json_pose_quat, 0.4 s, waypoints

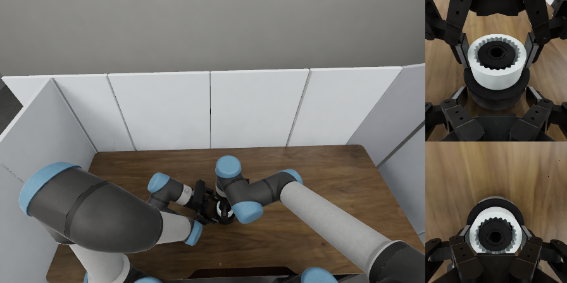R 301 -2 67, 1 0 -100, -99 17 -1, 65. L 307 29 24, -14 -76 -64, -98 18 0, 82. Camera -84 60 912, 66 -3 -75, -6 -100 -1
{"right": {"position": [0.301, -0.002, 0.067], "rotation": [0.002, -0.643, 0.766, -0.002], "gripper": 0.065}, "left": {"position": [0.307, 0.029, 0.024], "rotation": [0.326, 0.579, -0.696, 0.273], "gripper": 0.082}}

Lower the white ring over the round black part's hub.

{"right": {"position": [0.300, -0.003, 0.070], "rotation": [-0.001, -0.642, 0.767, 0.000], "gripper": 0.024}, "left": {"rotation": [0.321, 0.584, -0.694, 0.272], "gripper": 0.042}}
